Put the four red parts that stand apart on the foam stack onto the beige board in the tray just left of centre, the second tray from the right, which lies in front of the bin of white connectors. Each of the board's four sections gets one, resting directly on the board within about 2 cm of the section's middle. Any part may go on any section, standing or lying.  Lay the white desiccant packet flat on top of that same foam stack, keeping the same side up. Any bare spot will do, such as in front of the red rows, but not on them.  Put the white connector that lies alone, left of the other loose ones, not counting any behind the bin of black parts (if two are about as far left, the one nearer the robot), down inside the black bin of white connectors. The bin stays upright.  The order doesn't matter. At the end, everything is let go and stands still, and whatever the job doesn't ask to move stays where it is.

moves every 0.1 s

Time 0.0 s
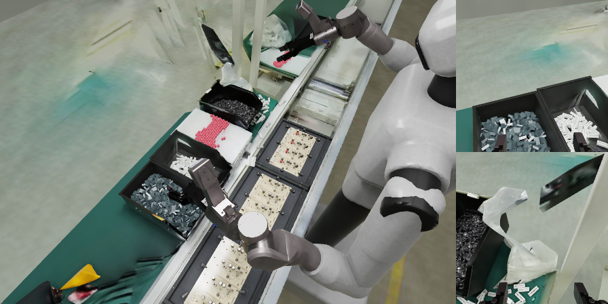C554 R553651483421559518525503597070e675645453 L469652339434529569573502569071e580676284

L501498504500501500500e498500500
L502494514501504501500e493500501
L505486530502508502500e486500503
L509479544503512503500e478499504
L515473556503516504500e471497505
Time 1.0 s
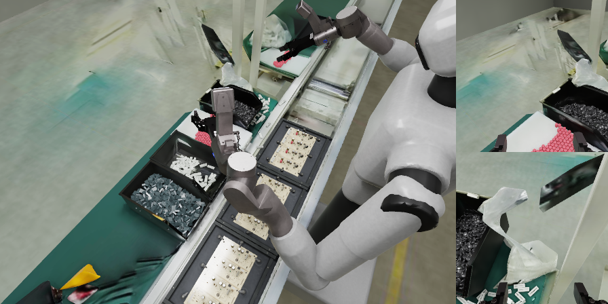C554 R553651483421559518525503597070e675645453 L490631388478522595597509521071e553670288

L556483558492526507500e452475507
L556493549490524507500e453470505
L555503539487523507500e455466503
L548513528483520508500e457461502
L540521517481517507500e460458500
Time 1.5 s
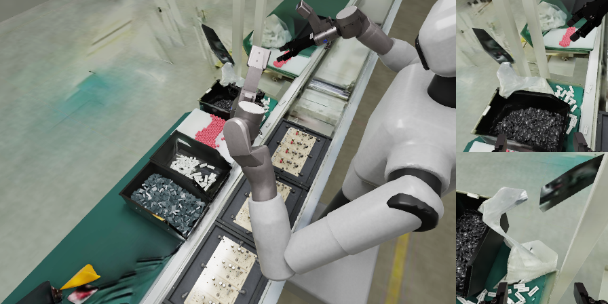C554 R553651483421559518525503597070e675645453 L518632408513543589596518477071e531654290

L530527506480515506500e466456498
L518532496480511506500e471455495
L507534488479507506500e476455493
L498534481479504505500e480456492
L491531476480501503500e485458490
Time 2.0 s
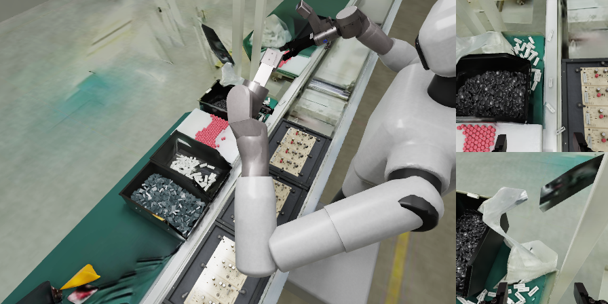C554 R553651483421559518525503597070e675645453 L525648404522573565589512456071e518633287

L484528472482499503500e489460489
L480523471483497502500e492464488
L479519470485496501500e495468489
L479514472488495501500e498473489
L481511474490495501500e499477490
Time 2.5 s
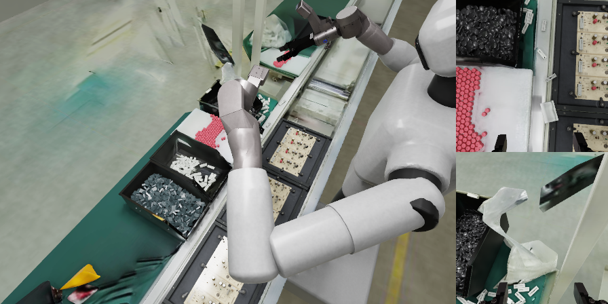C554 R553651483421559518525503597070e675645453 L517659389518588545591502459071e515617281

L484508479492496501500e500482492
L488505484494497500500e500487494
L493502490497498500500e500492497
L496500496e500497498
hold
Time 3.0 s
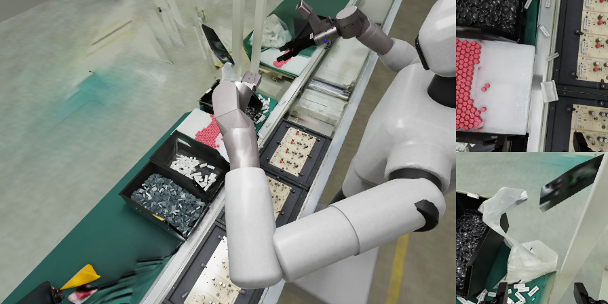C554 R553651483421559518525503597070e675645453 L513661384516591539593500462071e515612279

hold
hold
hold
L497507507498507502460
L493515513495515504460
L492519516494517505462
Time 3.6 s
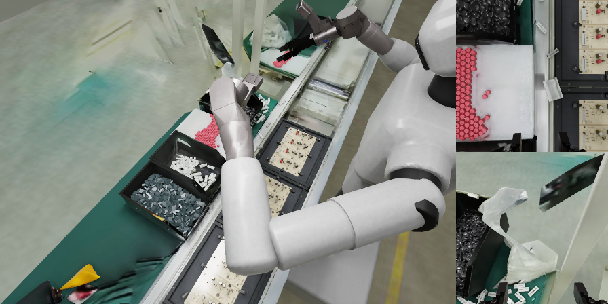C554 R553651483421559518525503597070e675645453 L511664387517593533586502450034e514610285

L490518517495517506481e494478531
L491518517495517506492e495476532
L488517515494517507500
L490518515494517506500
L491518516495517505500
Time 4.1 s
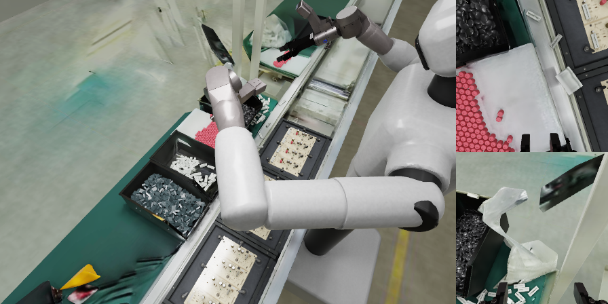C554 R553651483421559518525503597070e675645453 L506673396516597519565504424021e512603302

L491518516495517505500e503484538
L491518516495517505500e506482540
L490510509496510505500
L493509508497508504500
L494510509497510504500
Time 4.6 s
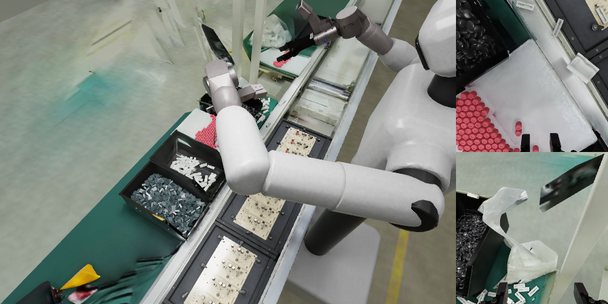C554 R553651483421559518525503597070e675645453 L503680402512599509545503411021e513598316

L496511510497510503500e508491526
L497509506498506501500e507487519
L493505503498505503500
L494505504498505503500
L497505505498505502500
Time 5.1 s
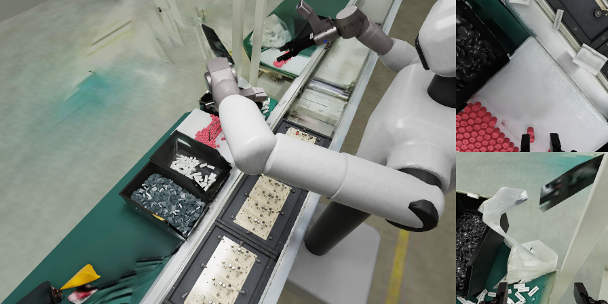C554 R553651483421559518525503597070e675645453 L501683405509600504534501406021e516595325

L498506504498504501500e507493515
L498507504498504501500e507491515
L494505503498505503500
L496504504499504502500
L499502502
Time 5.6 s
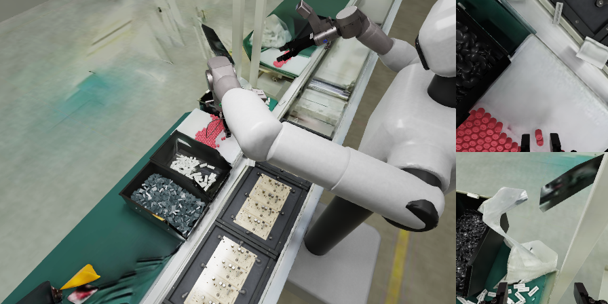C554 R553651483421559518525503597070e675645453 L500685407507600501527500404021e519594331

L501502500
hold
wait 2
L500509500
L500516500
L499517500
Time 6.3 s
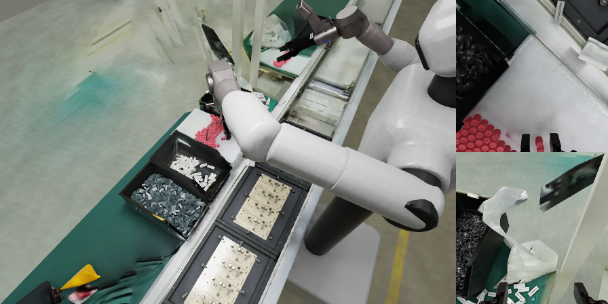C554 R553651483421559518525503597070e675645453 L500689407507600501526499404021e519596332

L498513499
L497508500e502498504
L497505500e503496504
L495502500500500501495
L496501499500500500495
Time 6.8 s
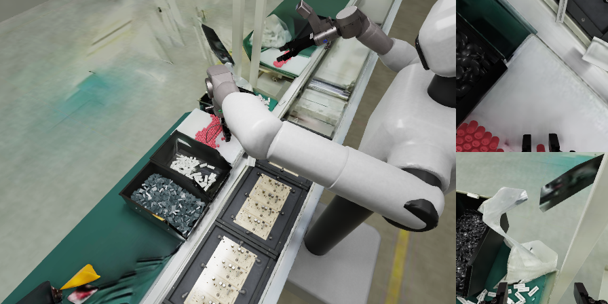C554 R553651483421559518525503597070e675645453 L499692407507600501526499403017e519596333

L498501498500499500494
L499501499500499500494
L500501499500500500495
L500500500500500500495
L500500500500500500495
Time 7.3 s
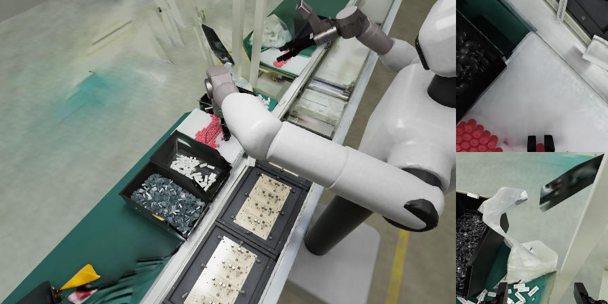C554 R553651483421559518525503597070e675645453 L499692407507600501527499404008e519596333

L499500500500500500495
L499500500500500500495
L500500500500500500495
L501495500500500500507
L502490500
L502483501
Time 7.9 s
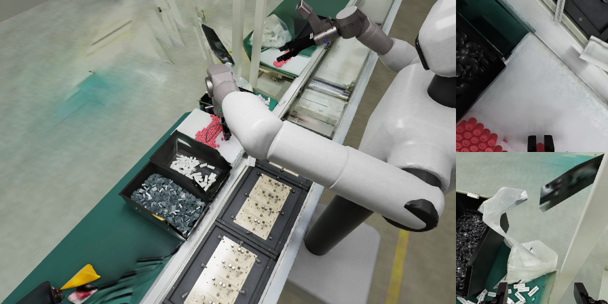C554 R553651483421559518525503597070e675645453 L500690407507600501527499404008e519595333

L502480502
L501487502
L500495502e502492501
Le502494502
L498498500
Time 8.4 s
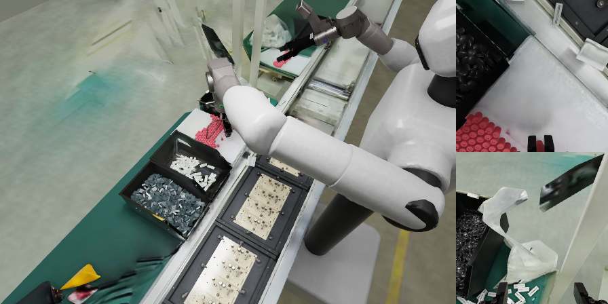C554 R553651483421559518525503597070e675645453 L500687407507600501527499404008e520592332

L499498501
hold
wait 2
L511498492501497500490
L522497482501494500493
L528498475500494500493
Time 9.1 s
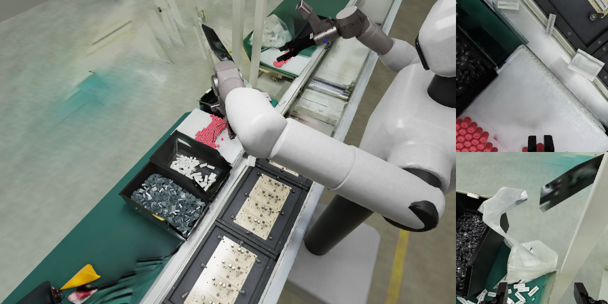C554 R553651483421559518525503597070e675645453 L506686403507600503533500406008e519588327

L528499474500494500493
L526499476499494499493
L525501476499494499493
L525504476500493500493
L526505474500493500493
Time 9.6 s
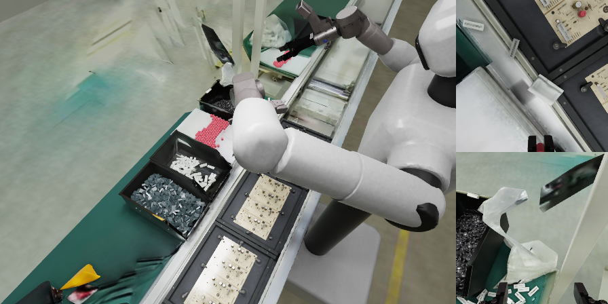C554 R553651483421559518525503597070e675645453 L519687391506600503545500411008e517583316

L526506474500493500493
L526508474500493500493
L525509473500494499493
L524511473500494499493
L524513473500493500493
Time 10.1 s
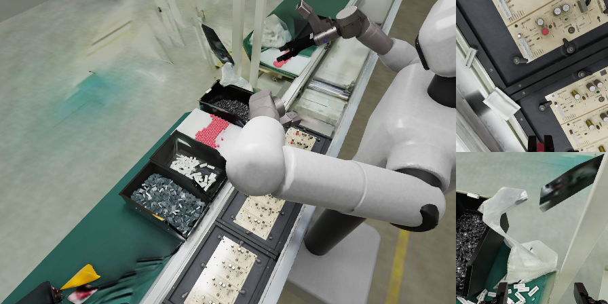C554 R553651483421559518525503597070e675645453 L530692378505600505556501417008e515584306

L525514474500493499493
L524516475499493499493
L522518476499494499493
L519515481500496498493e496518487
L514516487500497499493e496518491
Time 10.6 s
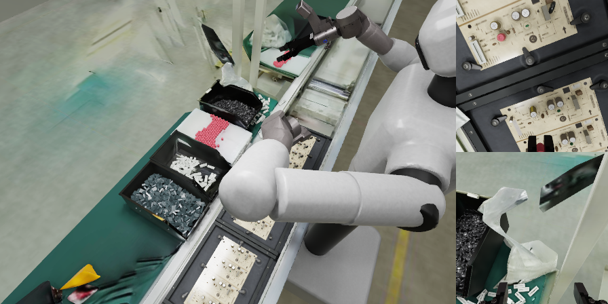C554 R553651483421559518525503597070e675645453 L540700367505600505565500424008e513591299

L509516492500498500493
L509515492500498499493
L505511494
L504510496
L501510499
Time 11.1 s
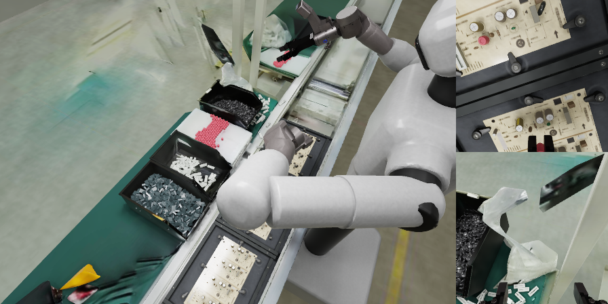C554 R553651483421559518525503597070e675645453 L543706365505600505567500425008e512596298

L500509499
L500508500
L500507500
L500507500
L500508500
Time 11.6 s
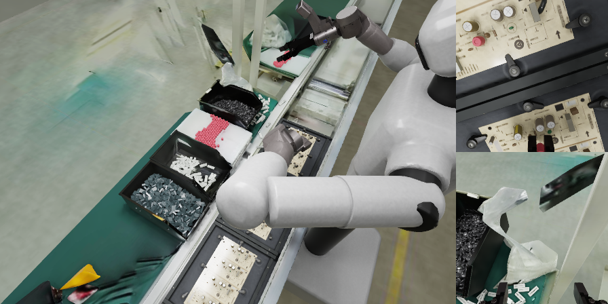C554 R553651483421559518525503597070e675645453 L542709365505600505567500425008e512599299

L500506500
L500503500500500500514
L500501500500500500514
L500501500500500500511
hold
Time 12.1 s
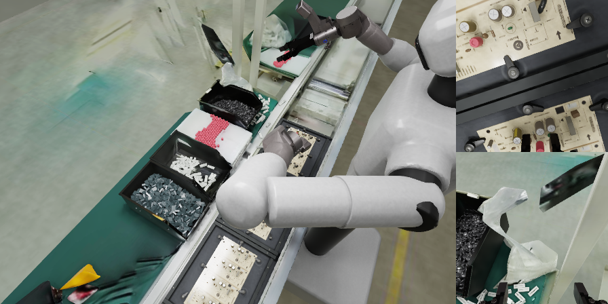C554 R553651483421559518525503597070e675645453 L543710365505600505567500425020e512599299

hold
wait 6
L499486501
L499472501
L489463513501508500500
L481462522501515501500
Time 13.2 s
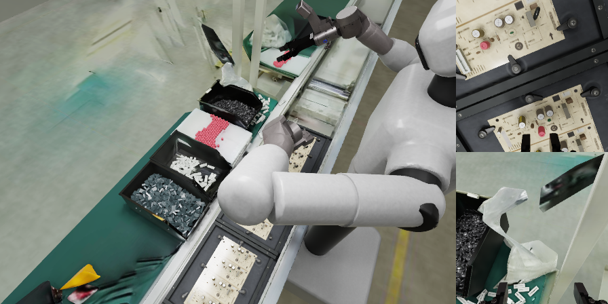C554 R553651483421559518525503597070e675645453 L541700367508600504560499420020e513592299

L472469526500515503500
L474477526500515502500
L479485520500511501500
L479487519500511501500
L478487522500515501500
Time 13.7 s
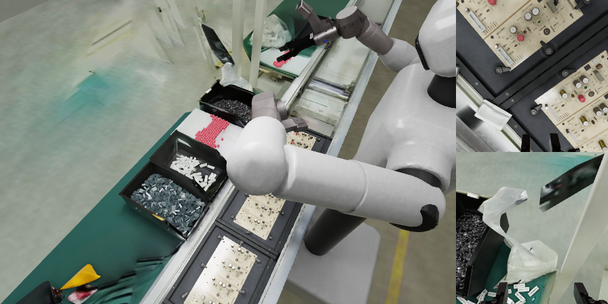C554 R553651483421559518525503597070e675645453 L531691379507600502537499407020e516582307

L481489519501511502500e501499510
L480490519500511501500e500502510
L480489522500515500500
L482491519501510501500
L481494517500511500500
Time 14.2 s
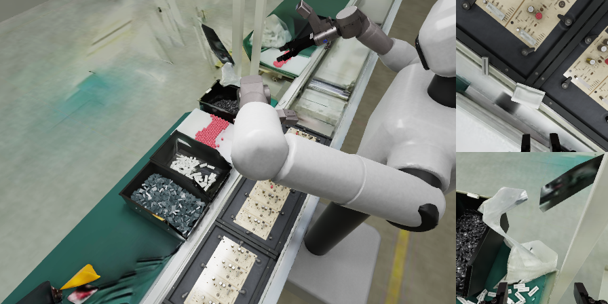C554 R553651483421559518525503597070e675645453 L521686388506600501515500401020e517582313

L476494520499515500500
L479495517500510501500
L479497517501511501500
L475498519500515500500e506504524
L479498516500510500500e506501521
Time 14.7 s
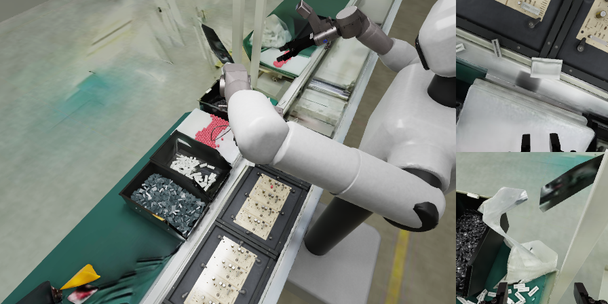C554 R553651483421559518525503597070e675645453 L510684397506600500490500401020e518585323

L480500512500508501500
L481502511500510501500
L482502511499509501500
L486502509499507500500
L491501506500503500500
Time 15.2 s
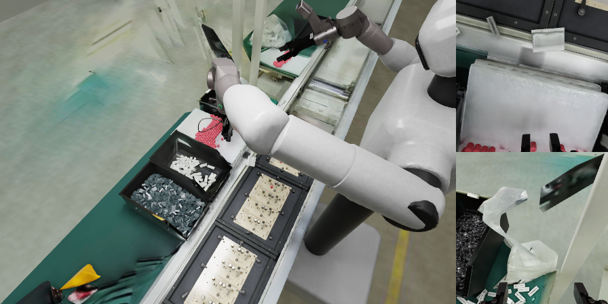C554 R553651483421559518525503597070e675645453 L502685402505600498475500403020e520589330

L493501504500502500500
L493500505500504500500
L493500505500504500500
L494500504500503500500
L494501504500503500500
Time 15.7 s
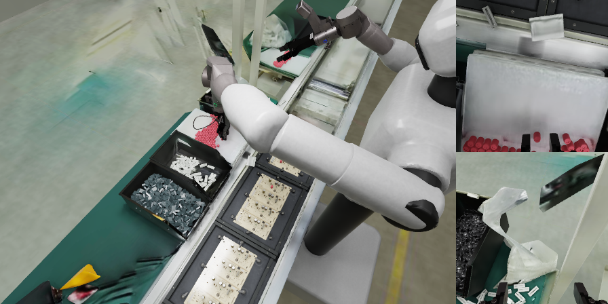C554 R553651483421559518525503597070e675645453 L498685404505600498469500405020e520591333

L494501504500503500500
L495500504500502500500
L497500502
hold
hold
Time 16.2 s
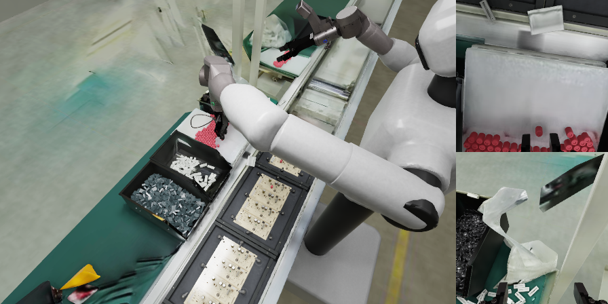C554 R553651483421559518525503597070e675645453 L496685405505600498467500406020e521593335

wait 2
L500507500
L500515500
L500516500500501500500
L499514500
L498509501
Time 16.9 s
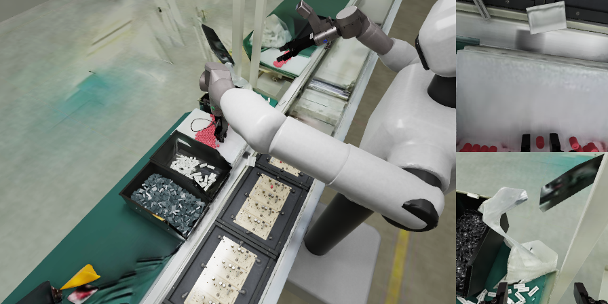C554 R553651483421559518525503597070e675645453 L496691406505600498466500406020e521596336

L498506501
L499503501500500500480
L500501500500500500480
L500500500500500500490
L500500500500500500494
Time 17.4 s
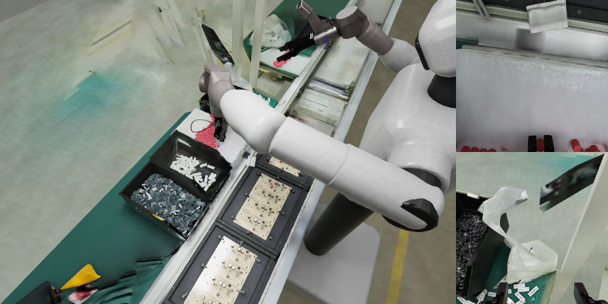C554 R553651483421559518525503597070e675645453 L496692406505600498466500406008e521597337

L500500500500500500494
L500500500500500500494
L500495499
L501490499
L501484499
L502481500
L501487500
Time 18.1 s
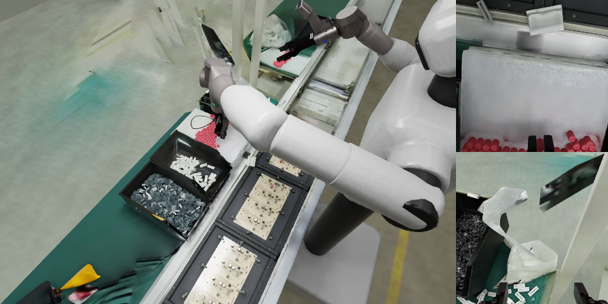C554 R553651483421559518525503597070e675645453 L497687406505600498465499406008e521594335

L500495500
hold
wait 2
L509498489500493500493
L519498478500487500493
L524498471500487500493
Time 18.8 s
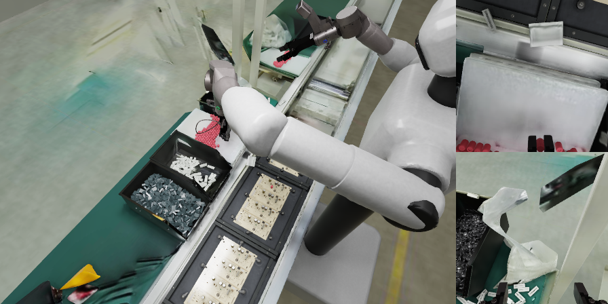C554 R553651483421559518525503597070e675645453 L501686400505600499478500402008e519589328

L525498470500487500493
L520499476500490500493
L518500476500490500493
L519502472500487500493
L516501475500490499493
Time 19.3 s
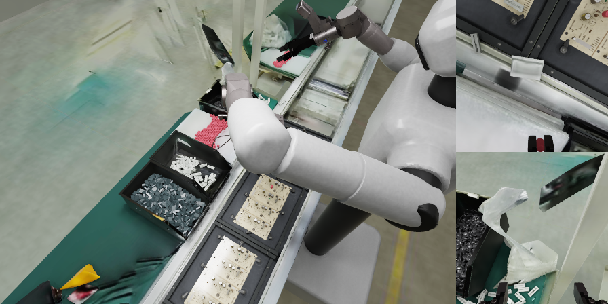C554 R553651483421559518525503597070e675645453 L511686387505600500500500400008e517581314

L515503474500490499493
L515505471500487500493
L514505474499489500493
L512505474500489500493e496507472
L512507470500487500493e496511465
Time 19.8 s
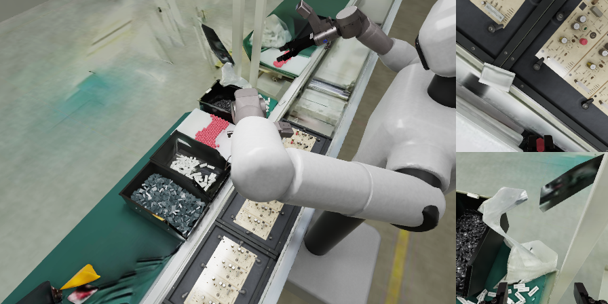C554 R553651483421559518525503597070e675645453 L517688373503600501523500403008e516581301

L513508473500489498493
L512508474500490499493
L510510469500487500493
L509509472500489499493e501514469
L509509472500489499493e502519466
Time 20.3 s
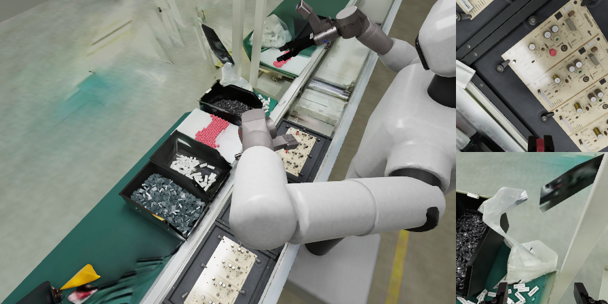C554 R553651483421559518525503597070e675645453 L521692359504600501542500409008e516585286

L512510470501487499493
L512509474500489499493
L510512473500489499493
L509515472500488500493e508522468
L510515474499490499493e508523471
